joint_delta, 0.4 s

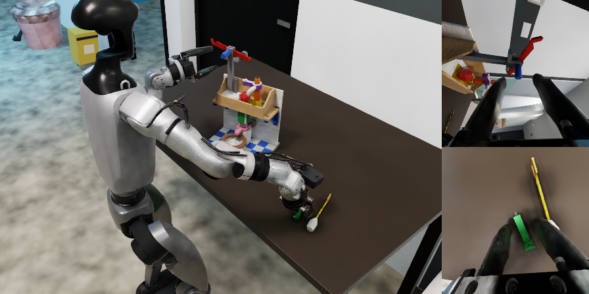R joints -37 -56 40 53 43 28 40, 313 -354 18, 45 11 -88, 24 -97 0, 37. L joints -24 11 -40 -47 -74 -40 57, 302 48 306, 97 -16 16, -12 25 96, 43. Camera -293 -829 783, 47 65 -60, 81 -58 0

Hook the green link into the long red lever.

R499501502500500500500463 L500500500500500500500501
